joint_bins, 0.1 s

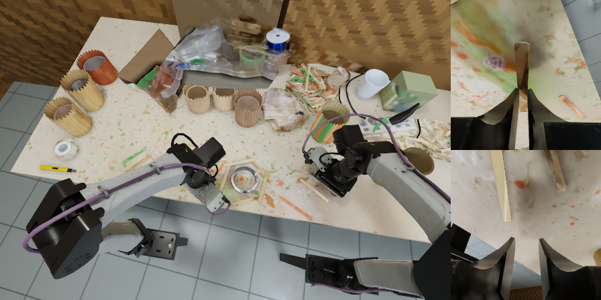R joints 13 93 61 -58 0 -43, 248 -280 53, 0 -1 -100, 83 -56 0, 29. L joints -37 86 52 -54 0 88, 214 193 43, 1 -1 -100, -82 57 -2, 10. Camera 38 53 747, 39 6 -92, 15 -99 0

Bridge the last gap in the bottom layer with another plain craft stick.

128 128 128 128 128 128 88 118 134 135 127 128 120 0
